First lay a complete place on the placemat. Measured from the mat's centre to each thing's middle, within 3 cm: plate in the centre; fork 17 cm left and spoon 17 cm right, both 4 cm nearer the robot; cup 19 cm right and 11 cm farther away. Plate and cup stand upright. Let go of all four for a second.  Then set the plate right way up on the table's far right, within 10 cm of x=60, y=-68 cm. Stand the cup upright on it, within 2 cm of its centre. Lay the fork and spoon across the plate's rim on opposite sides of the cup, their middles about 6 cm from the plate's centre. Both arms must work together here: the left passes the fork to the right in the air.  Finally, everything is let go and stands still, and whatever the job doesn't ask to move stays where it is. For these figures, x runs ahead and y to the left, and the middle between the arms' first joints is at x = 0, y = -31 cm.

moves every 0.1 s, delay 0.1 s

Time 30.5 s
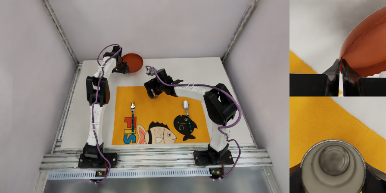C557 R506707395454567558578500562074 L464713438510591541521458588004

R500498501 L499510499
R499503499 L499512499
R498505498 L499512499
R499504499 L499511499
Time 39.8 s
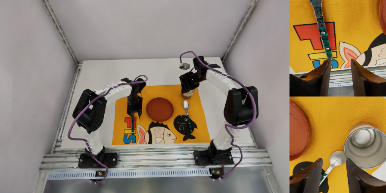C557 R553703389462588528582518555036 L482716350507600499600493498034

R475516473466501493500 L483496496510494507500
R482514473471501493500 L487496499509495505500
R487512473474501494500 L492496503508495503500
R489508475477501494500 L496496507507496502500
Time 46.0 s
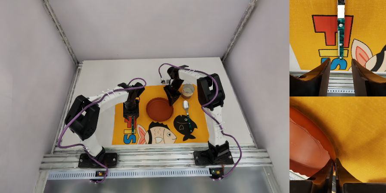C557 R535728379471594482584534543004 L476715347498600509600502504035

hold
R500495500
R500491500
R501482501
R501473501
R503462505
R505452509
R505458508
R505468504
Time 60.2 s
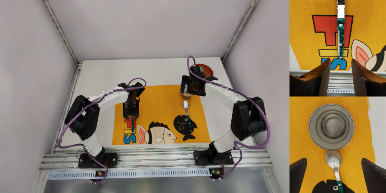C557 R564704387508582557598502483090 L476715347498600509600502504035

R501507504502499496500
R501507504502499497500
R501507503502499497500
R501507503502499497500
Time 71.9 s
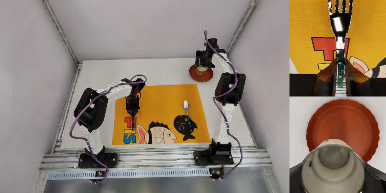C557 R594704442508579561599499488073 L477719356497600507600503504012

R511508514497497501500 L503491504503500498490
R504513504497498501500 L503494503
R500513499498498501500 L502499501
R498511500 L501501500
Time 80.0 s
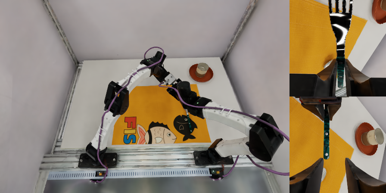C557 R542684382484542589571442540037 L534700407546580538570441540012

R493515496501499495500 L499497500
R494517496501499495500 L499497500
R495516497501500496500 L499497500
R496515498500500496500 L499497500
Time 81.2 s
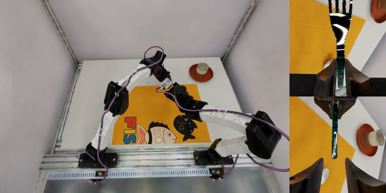C557 R539688380484541590568438540037 L534699407547580538570440540012

hold
hold
hold
hold
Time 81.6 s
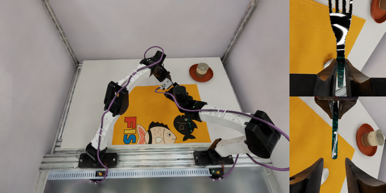C557 R539688380484541590568438540037 L534699407547580538570440540012

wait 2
R500504506
R499507511
R499510519
R498511524
R499505521
R498501518502499503500
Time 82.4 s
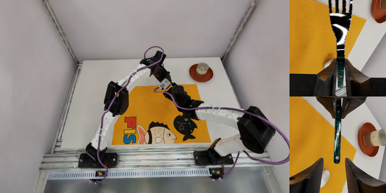C557 R540693384487543589566437540037 L534699406546580538570441540012

R498497516503498505500
R498497516503498505500
R501501514502499503500
R501504510501498502500
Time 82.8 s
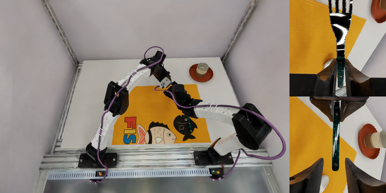C557 R540694387486542590567437539037 L534699406546580538570441540012

R501505508
R502505506
R503506506
R503507506
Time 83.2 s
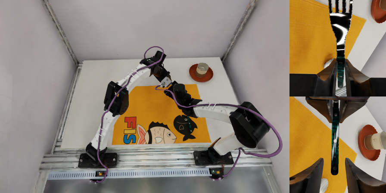C557 R541696389486541590568437539037 L534699407546580538570441540012

R503506506
R502504505
R500502504
R499501503
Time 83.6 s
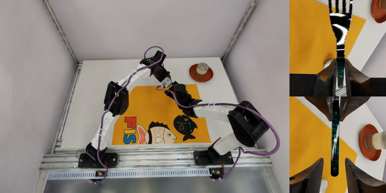C557 R542697390486541590567437539037 L534699407546580538570441540012

R500501503
R500502502
R500502501
hold
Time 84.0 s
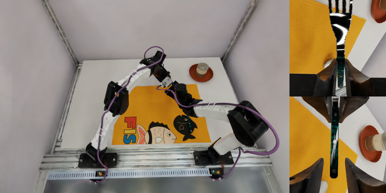C557 R542697390484541590568438540037 L534699407546580538570441540012

hold
hold
hold
hold
R501499500500501500463
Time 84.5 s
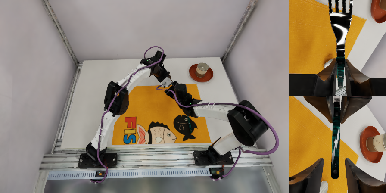C557 R541698390484541590568438540037 L534699407546580538570441540012

R501500500500501500463
R501500500500501500477
R500500500500500500488
R500500500500500500488
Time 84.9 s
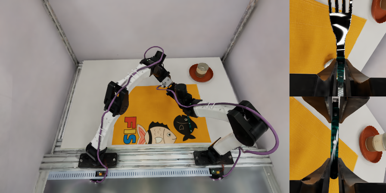C557 R542697390484541590568438540012 L534699406546580538570441540012

R500500500500500500488
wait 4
L500500500499499500538
L500500500500499500538
L500501500499499500533
L499504499
L499504499
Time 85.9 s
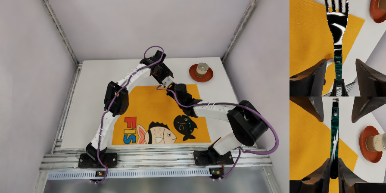C557 R542698390484541590568438540012 L534698407547580538570440540049

L499503499
L499504499
L493493497
L487483494
R503504502 L480471490500501501500
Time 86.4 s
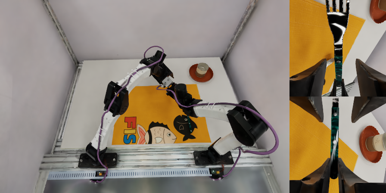C557 R542698390484541590568438540012 L534698406546580538570441541049

R506508503 L474458487
R507511504 L471452486503501500500
R513512512500503505490 L469465484504502502500
R517511519501505509490 L470484483503503504500
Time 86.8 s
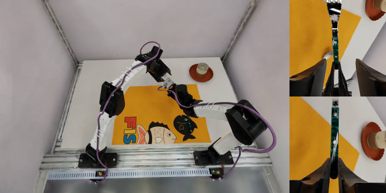C557 R544702390486543589567438541012 L528687404546579540568439540049

R523508527501509515490 L467503482503503506500
R525506530500511519490 L465509485505503507500
R523501532500512521490 L462508487508502506500
R520495535501513523490 L462501490511502505500
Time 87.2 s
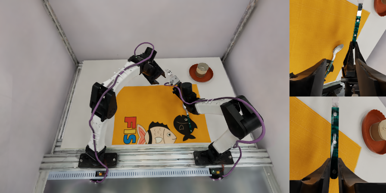C557 R555708396492547588576446536012 L518687397542582539572443540049

R518487540503513524490 L463497491513503504500
R517485542503513524490 L463498491513503505500
R519487541502513524490 L463502491513503505500
R520491539500513523490 L463506490512502506500
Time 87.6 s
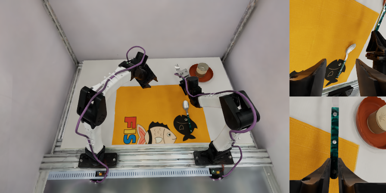C557 R564709406498547588589461523012 L506687392539581545575444535049

R521495537499512523490 L463508490512502506500
R522498536498512522490 L463507490512502506500
R522501534498513522490 L462506490512503507500
R522504533497513522490 L461505489512503507500
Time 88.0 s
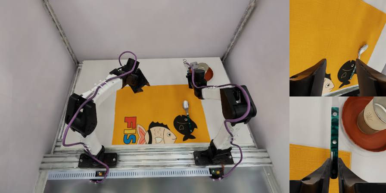C557 R574710417502549587597479510012 L494689386535579550578445531049

R518509528498511519490 L461504488512503507500
R514513523499508516490 L462504487511503507500
R507509516500505512490 L473504492509502506500
R502505513501502508490 L477504494507502505500
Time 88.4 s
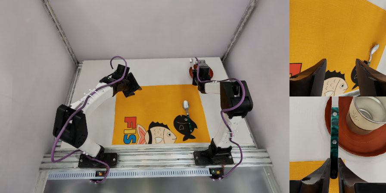C557 R581717423505554584600493498012 L483689380532576557581447526049

R500497515504500506490 L480506494506502505500
R500494516505500504490 L478509493505502505500
R500495515505500503490 L480507493505502505500
R499496514505500503490 L484505495504502504500
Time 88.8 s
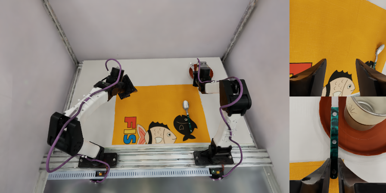C557 R583721424505555583600497496012 L477689378530574560582448523049

R499496512504499503490 L487506496503502504500
R499496511503499503490 L489508497502502503500
R499496510503499502490 L489509496502502503500
R498497510502499502490 L489508495502502503500
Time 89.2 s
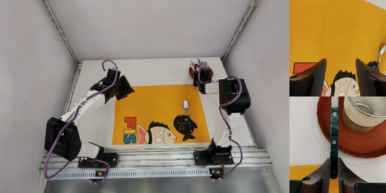C557 R583721425504553584600498496012 L473688377528573562583449521049

R498498509 L490507495502502502500
R498498509 L493506497501502502500
R498497508 L495507498501502502500
R498497508 L498508499500503502500
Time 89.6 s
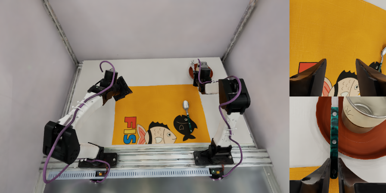C557 R584722426504553585600498496012 L470688376527572564584450521049

R498497507 L499509499500503502500
R498497507 L499509498
R497497506 L499509498
R497496504 L500507499
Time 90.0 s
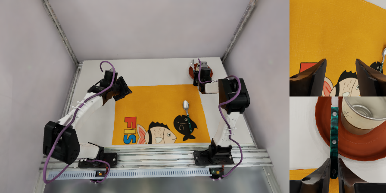C557 R584722427504552585600499497012 L470689375527572564585451520049

R498497502 L500504500
R499497501 L501501501
R500497501 L501502500
R500497501 L501502500
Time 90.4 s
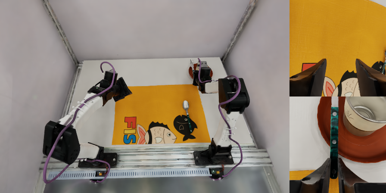C557 R583722427502553585600500497012 L470690375527572564585451519049

R500497501
R500497501
R500497501
R501497501
R501498500
R501498500
R500498500
R500498501
R500498500
R501498500
R500498501
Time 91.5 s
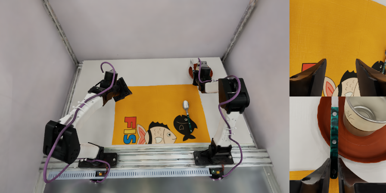C557 R583722427502553585600500497012 L470690375528572563585451519049

R500498500
R500498500
R500498500
hold
R500498500501500500516
R500498500501500500516
R500498500501500500515
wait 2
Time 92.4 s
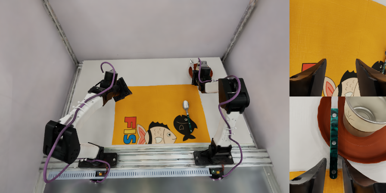C557 R583722428502552585600500497027 L470690375528572563585451519049

hold
hold
R500493499
R500485499
R499473498
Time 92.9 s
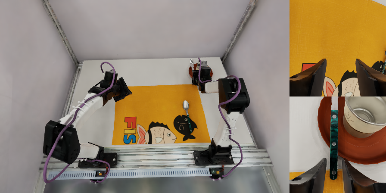C557 R583721428502551586600500497027 L470690375528572563585451519049

R499464496
R496466485496500500500
R494472474494500500500
R491486462491500500500
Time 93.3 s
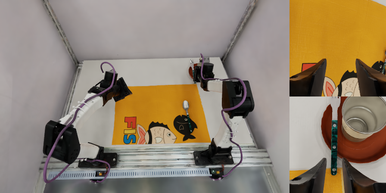C557 R583709427502549587600500497027 L470690375528572563585451519049

R487502452489499500500
R485519445485499500505
R485526443484500500505
R487525444485500499506
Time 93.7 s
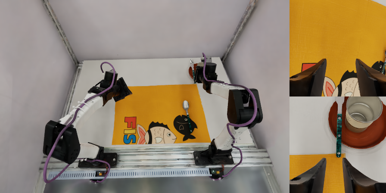C557 R580702416500551586600501499029 L470690375528572563585451519049

R488521445487501499500
R489520446487501499500
R490520447487501499500
R490522447487501499500
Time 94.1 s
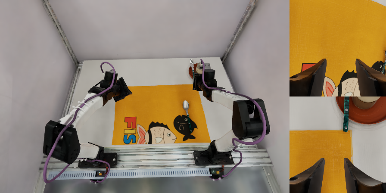C557 R576703401499556583600501501033 L470690375528572563585451519049

R491525445486501499500
R490526444486501498500
R491525444486501498500
R492525444486501498500
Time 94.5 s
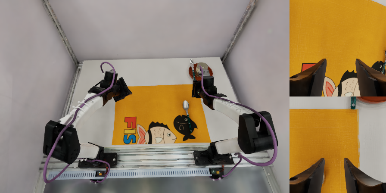C557 R572704388497560580600502502033 L470690375528572563585451519049

R493526444486502498500
R494526444485502497500
R494527443485502497500
R496527442484502496500
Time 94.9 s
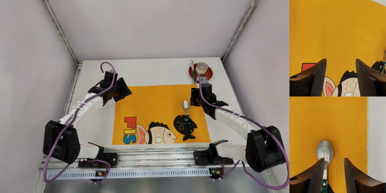C557 R567704374495563577600503504033 L470690375528572563585451519049

R498527441484503496500
R499527442484503495500
R501527445484504494500
R505527454485504494500
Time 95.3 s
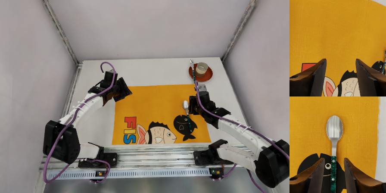C557 R563705361492567574600505507033 L470690375528572563585451519049

R508525460486505493500
R510524464487505493500
R509522466488504492500
R510521470489504492500
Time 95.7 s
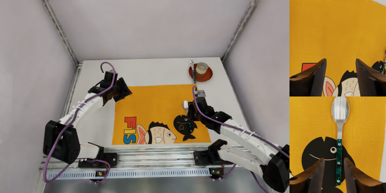C557 R560707352491571570600506506033 L470690375528572563585451519049

R513520476490504492500
R514519479491504492500
R513518480492503492500
R511518479492502491500
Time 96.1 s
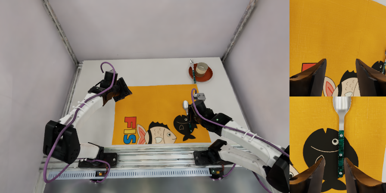C557 R560708348491573568600507505033 L470690375528573563585451519049

R511517479492502491500
R512518479492503491500
R514517482493503491500
R514516485493503491500
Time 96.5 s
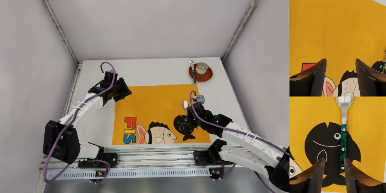C557 R559708345491574567600507506033 L470690375528573563585451519049

R515516488494503491500
R515516489494502491500
R514516490494502491500
R514515490494502491500
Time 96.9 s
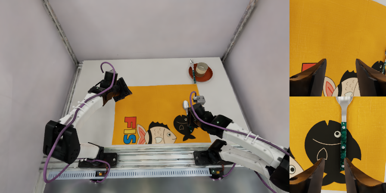C557 R559709344492574567600507505033 L470690375528573563585451519049

R512514491494501492500
R509509494496501494500
R505506496497501496500
R502502499
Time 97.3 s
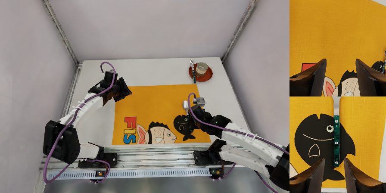C557 R562712342498577564600500503033 L470690375528572563585451519049

hold
R499498501
R499497502
R499497501
R499497501
R499497501
R499498501
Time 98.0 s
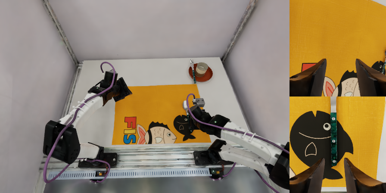C557 R563713341499578562600498503033 L470690375528572563585451519049

R499498501
R499498501
R499499501
R499499501
R499499501
R499499501
R499499501
R499499501
R499499501
R499504504
R498510507
R498518511501499501500
R498524513
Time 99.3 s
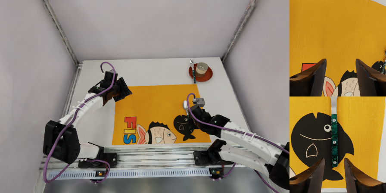C557 R562712342499577563600500502033 L470690375528572563585451519049

R498523508500497500500
R496520507500495501500
R494517507501495502500
R495517506501496502500
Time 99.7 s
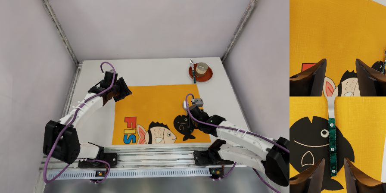C557 R563718345501578563600499501033 L470690375528572563585451519049

R496518504500496500500
R496515503500496501500
R497514503500496501500
R498513501500497501500
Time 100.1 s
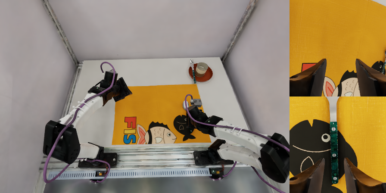C557 R562722346500578563600499501033 L470690375528572563585451519049

R498514500500496500500
R498514500500496500500
R499513500500496500500
R499511499499497500500
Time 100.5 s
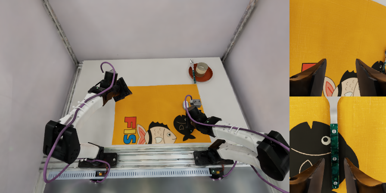C557 R562724347500577563600499502033 L470690375528572563585451519049

R499508499
R499507498499497500500
R500506498499497500500
R500506497499497500500
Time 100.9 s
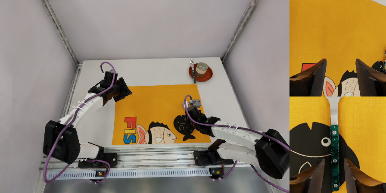C557 R562725348499577564600499502033 L470690375528572563585451519049

R500506497499497500500
R500506497
R500504498
R500502499
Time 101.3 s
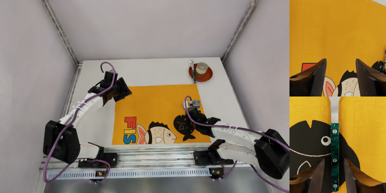C557 R562726347498578563600499504033 L470690375528572563585451519049

hold
hold
hold
hold
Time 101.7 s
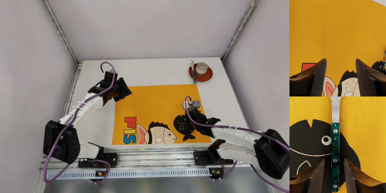C557 R562727347497578563600500505033 L470690375528572563585451519049

hold
R500500500500500500466
R500500500500500500466
R500500500500500500478
R500500500500500500488
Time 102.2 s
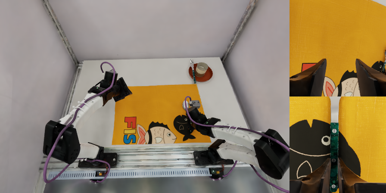C557 R562727347497578563600500505012 L470690375528572563585451519049

R500500500500500500488
R500500500500500500488
R500496500
R500492500
R500483500
R501474501
R501463506
R501455511
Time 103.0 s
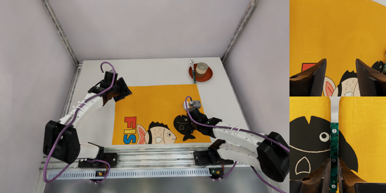C557 R563725346498578562600499505012 L470690375528572563585451519049

R501464510
R501478504
R500489500
R500492500
